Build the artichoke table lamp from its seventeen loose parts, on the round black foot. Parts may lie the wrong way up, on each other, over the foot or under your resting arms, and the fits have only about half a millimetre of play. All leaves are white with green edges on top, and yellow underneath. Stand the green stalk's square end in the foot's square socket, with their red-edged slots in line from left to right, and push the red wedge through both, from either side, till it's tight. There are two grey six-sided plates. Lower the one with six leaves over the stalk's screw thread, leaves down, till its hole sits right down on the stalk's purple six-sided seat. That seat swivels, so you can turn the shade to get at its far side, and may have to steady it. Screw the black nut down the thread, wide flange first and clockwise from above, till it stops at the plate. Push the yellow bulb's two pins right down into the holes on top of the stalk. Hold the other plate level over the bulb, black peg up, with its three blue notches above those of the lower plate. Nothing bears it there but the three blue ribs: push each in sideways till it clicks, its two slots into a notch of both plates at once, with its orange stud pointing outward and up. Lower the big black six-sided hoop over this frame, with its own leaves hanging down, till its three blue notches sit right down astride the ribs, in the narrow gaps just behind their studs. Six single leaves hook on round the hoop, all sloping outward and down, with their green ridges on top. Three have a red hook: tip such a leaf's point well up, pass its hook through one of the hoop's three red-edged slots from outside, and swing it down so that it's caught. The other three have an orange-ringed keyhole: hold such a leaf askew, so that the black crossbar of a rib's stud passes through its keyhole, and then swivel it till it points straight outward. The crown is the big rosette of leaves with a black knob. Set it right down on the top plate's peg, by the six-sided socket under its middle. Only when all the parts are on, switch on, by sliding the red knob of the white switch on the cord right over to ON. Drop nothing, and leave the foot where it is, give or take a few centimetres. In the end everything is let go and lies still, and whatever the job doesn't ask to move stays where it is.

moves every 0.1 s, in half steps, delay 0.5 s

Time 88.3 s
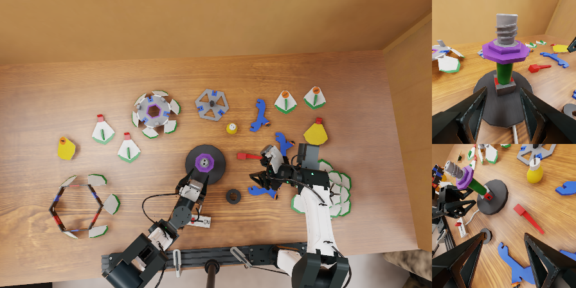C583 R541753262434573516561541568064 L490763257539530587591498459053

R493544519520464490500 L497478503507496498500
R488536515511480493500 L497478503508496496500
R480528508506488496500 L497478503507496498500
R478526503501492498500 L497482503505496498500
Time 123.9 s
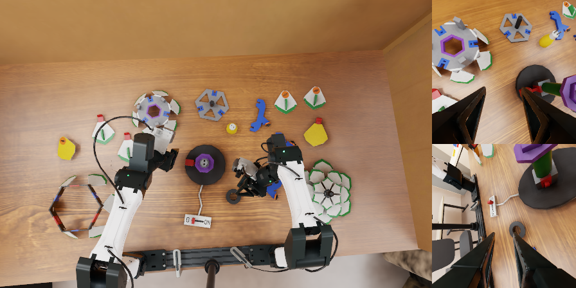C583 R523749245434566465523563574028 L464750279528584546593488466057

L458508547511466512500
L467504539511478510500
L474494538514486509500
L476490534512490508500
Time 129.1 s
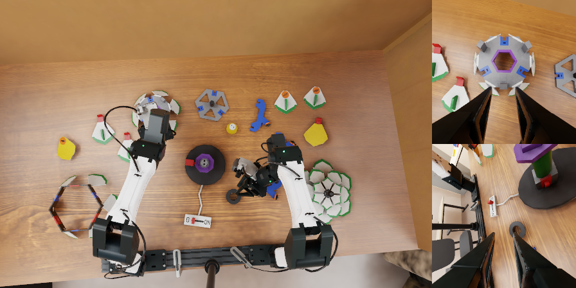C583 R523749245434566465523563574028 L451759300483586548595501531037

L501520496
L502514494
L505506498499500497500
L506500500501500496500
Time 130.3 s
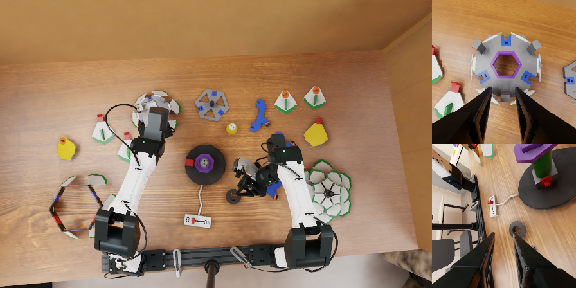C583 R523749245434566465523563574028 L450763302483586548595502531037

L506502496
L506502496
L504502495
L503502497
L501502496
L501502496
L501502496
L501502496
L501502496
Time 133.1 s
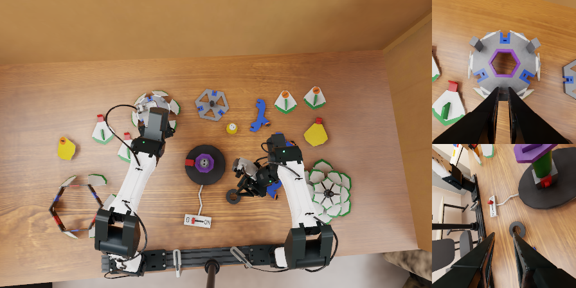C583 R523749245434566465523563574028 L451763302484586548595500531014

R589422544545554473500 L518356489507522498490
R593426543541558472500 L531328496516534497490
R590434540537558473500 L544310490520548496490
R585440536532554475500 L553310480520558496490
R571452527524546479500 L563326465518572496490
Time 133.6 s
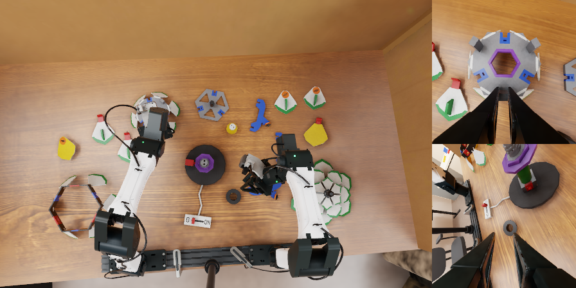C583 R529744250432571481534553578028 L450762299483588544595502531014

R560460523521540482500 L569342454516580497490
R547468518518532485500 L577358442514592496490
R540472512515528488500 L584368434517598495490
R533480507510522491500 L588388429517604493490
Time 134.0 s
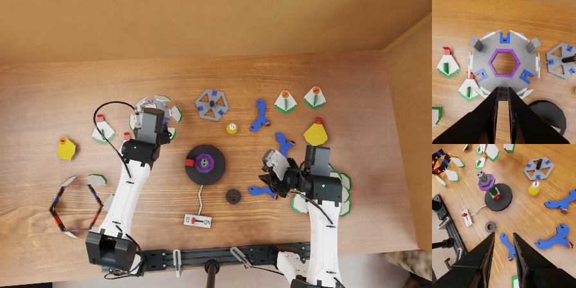C583 R543730258442579522561525575028 L453743293491590543599502517014

R530484506509520493500 L588404423517606493490
R523486506509516493500 L589436421515606493490
R520486503509514493500 L590462419516608491490
R519488500506512494500 L581506426516596491490
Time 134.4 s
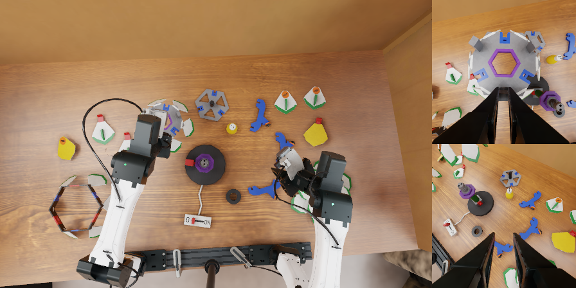C583 R552723263455578543577509564028 L463723282511590541597500474014

R519490500506512494500 L567548428511586491490
R515492499505510493500 L545560450509560493490
R511494498504508495500 L528550467506540494490
R510496497504506495500 L517524483507524492490
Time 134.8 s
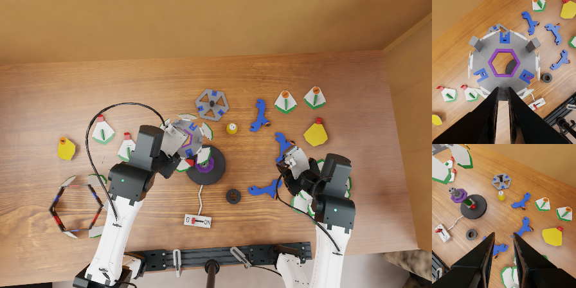C583 R555721264459577549581505559028 L473717271529590532577498436014

R508496496504506495500 L512506489510516491490
R508496496504506495500 L511494493510512491490
R508496496503504497500 L511492493508510490490
R506498496 L510488495507508492490
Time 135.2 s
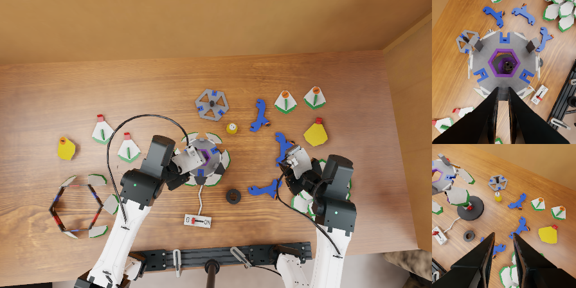C583 R556720265462577551583503556028 L482730261541589520546498411014

R506498496 L510488495505506491490
R506498496 L510486497505506491490
R506498496 L510486497507506492490
R504498495 L510482497507506492490
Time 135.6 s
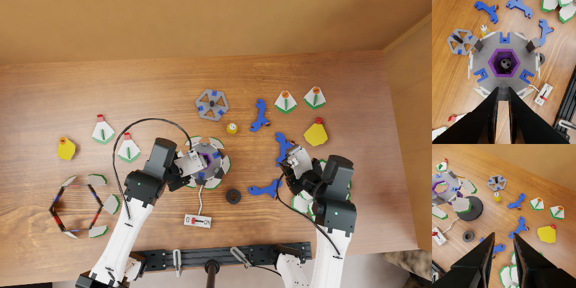C583 R557720265463577552583502556028 L482734260542589519542499409014

R504498495 L510478495505506491490
R504498495 L510476497505506491490
R504498495 L511474498507506492490
R504498495 L511474498507506492490
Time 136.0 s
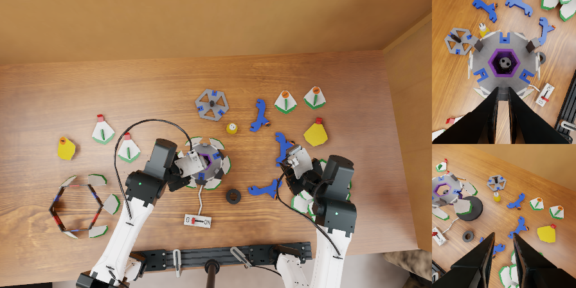C583 R557720265463577552583502555028 L482736260543589519542499409014

R504498495 L510474497507506492490
R503500497 L510476497507506492490
R505500498 L510476497507506492490
R504502499 L510476497505506491490
R503502499 L510476497505506491490
L511476498505506491490
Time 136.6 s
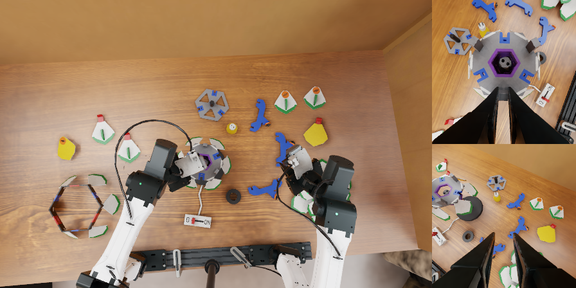C583 R557720265463577552583502555028 L482737260543588519542499409014

L511476498507506492490
L511476498506506494490
L510476497505506493490
L509476499505506493490
L509474499506506494490
L510474497507506492490
L509476499505506493490
L510476497505506493490
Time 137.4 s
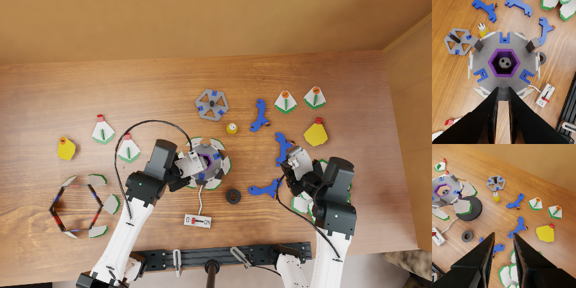C583 R557720265464577553584501555028 L482737260543588519542499409014

L510474497505506493490
L510474497505506493490
L509476499505506491490
L511474500507506492490
L511474498505506491490
L511476498505506493490
L506476500505504493490
L502474505507502492490
L503486503510504489490
L502498501513506486490
L499508496514506484490
L501510492514508484490
L505506493513508486490
L506500496511508487490
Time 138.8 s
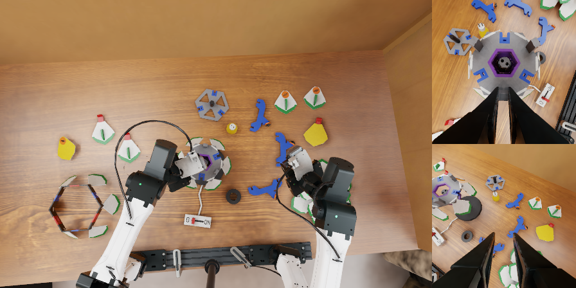C583 R557720264465577553584501554028 L482737260544588520541500409014

L508500496506506489490
L510500497503504492490
L511498498500504494490
L511498498500504494490
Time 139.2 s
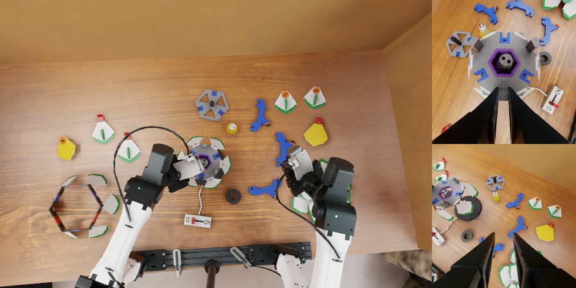C583 R557720264465577553584501554028 L482743260548584525540504409014

L512494502
L511490504499504497490
L514490507496504499490
L515490512
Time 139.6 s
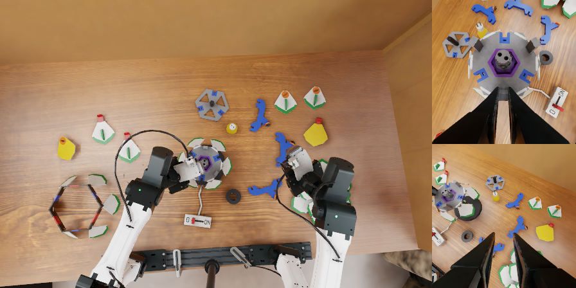C583 R557720264465577553584501554028 L482745259549583525540504408014

L512492513490502503490
L511494512485502507490
L511492512489502507490
L511492512
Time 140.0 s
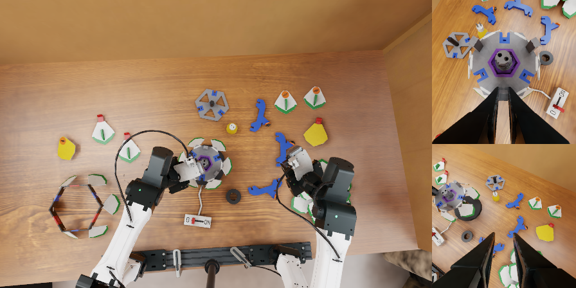C583 R557720264465577553584501554028 L482745259550583525539504408014

L509494510
L509494510
L509494510
L509494510
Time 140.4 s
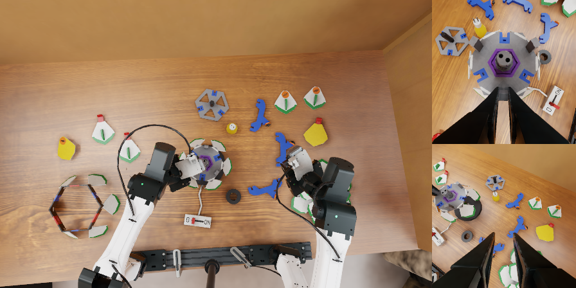C583 R557720264465577553584501554028 L483746260547586519539499408014

L509494510
L509494510
L508494507
L508496507
L506496506
L508496507
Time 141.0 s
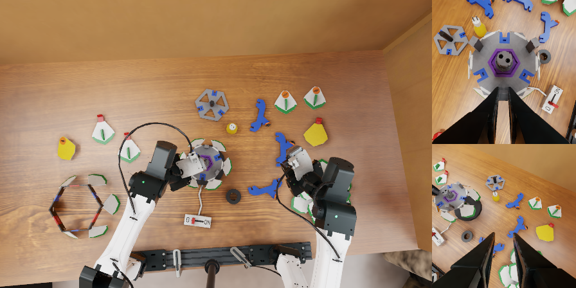C583 R557720264465577553584501554028 L483745260546587518539498408014

R488518487502506501500 L503498503501500498516
R474534472504510501500 L500502500500500500516
R461548455501516503512 L502500501500500500513
R454554450501518504512 L500498500
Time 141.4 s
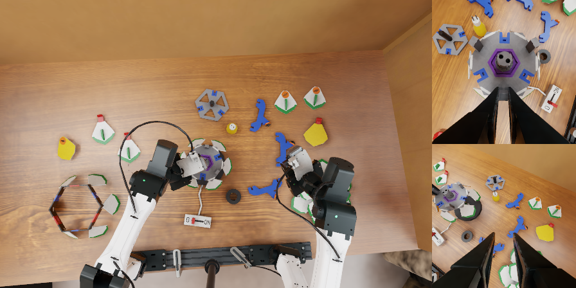C583 R557720264465577553584501554028 L483745260546587517539498408014

R448568444501524504508 L494490500
R446580437498530506500 L490482499
R458570445496530505516 L482466496
R476554460496530505515 L480452497
R472560459499534504507 L478446501508500496500
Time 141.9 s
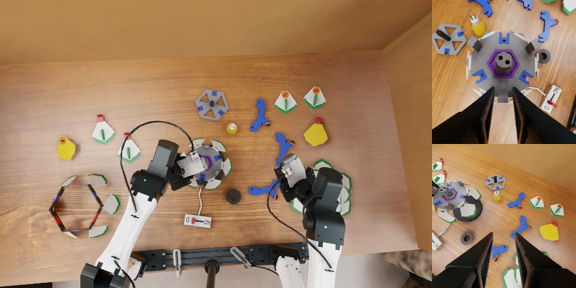C583 R552726259467573559586498551040 L483746260545588516539497408028

R458576445501536503500 L478444503510500497500
R466572450501536503514 L482446502510500495500
R490554469501540503514 L484448503512502496500
R487552470506544502512 L484454503510500495500
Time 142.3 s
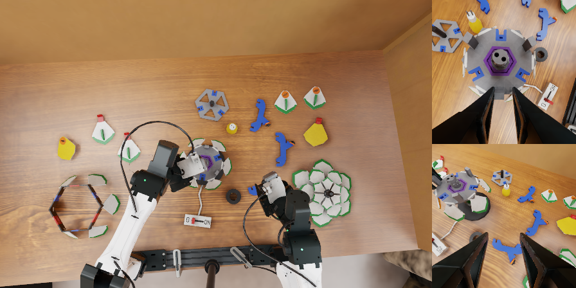C583 R542736249469571563589499545053 L483745258544589513539495408028

R473562457508544503506 L487458502510500495500
R478560460509544503500 L489460502510500495500
R491546476511548504500 L489460500510502495500
R501528490513542505500 L489462500510502495500
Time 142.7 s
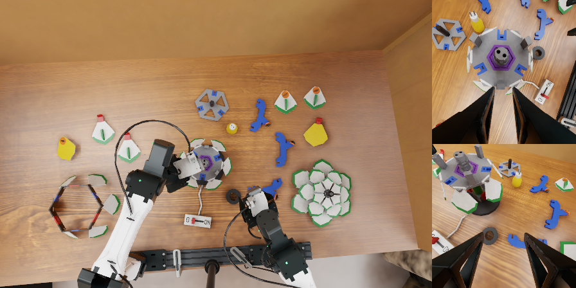C583 R532749238473571565592500538070 L480741258543589513539494408028

R501516496515534505500 L491466501508500494500
R503508499513528505500 L493468502508500494500
R502504501511522504500 L493470502508500494500
R501502503510516501500 L495470502508500494500
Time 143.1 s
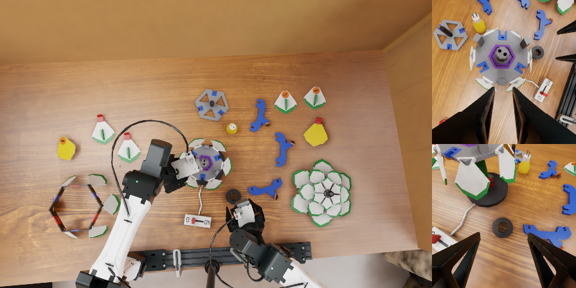C583 R524759229479570568595500530076 L479739258543589513539495408028

R499500502510512501500 L495470502508500494500
R499500502509510499500 L493470502508500494500
R498500499509508499500 L493472502508500494500
R499498502507506498500 L494472500508500494500
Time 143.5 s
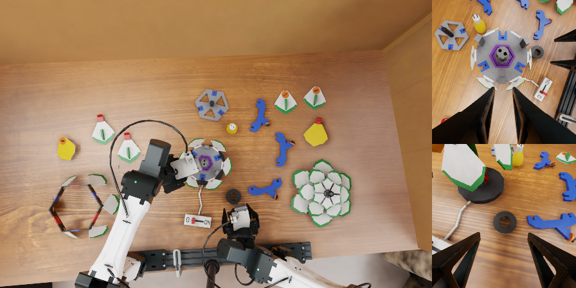C583 R522763226487569571598500518076 L479738258543589514539495408028

R501494504507506498500 L494472500508500494500
R502494507507504498500 L494472500508500494500
R500492506508502496500 L494472500508500494500
R500492506508502496500 L494472500508500494500
